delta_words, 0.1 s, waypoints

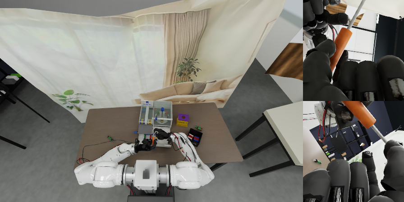R 2 1047 480, -57 -81 -10, 81 -54 -21, 26, tips -23 -134 197, -3 -162 184, -18 -126 102, 0 -129 94, 5 -127 81. L -14 1044 406, 69 41 60, 64 -73 -24, 16, tips -16 148 188, -7 163 183, -16 121 101, -5 122 92, 9 124 83. Camera 1317, -2 78 62, 100 3 0

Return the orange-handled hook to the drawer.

R left 8 up 13 tipaway 0 close 1t500500500m500500500 L right 0 tipaway 0 close 16t499500501i500500500r500500500
